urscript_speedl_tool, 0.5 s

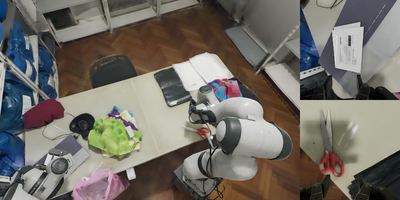R 381 1100 475, 21 97 -8, 27 2 96, 56. L -570 1052 129, -53 85 6, 84 53 -10, 50. Camera 1217, 0 87 50, 100 0 0

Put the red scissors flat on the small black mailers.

speedl(in_tool([0.027, -0.052, 0.063, -0.01, 0.00, 0.00]), a=5) # right
rq_move(95) # right
speedl(in_tool([0.000, 0.000, 0.000, 0.00, 0.00, 0.00]), a=5) # left
rq_move(112) # left
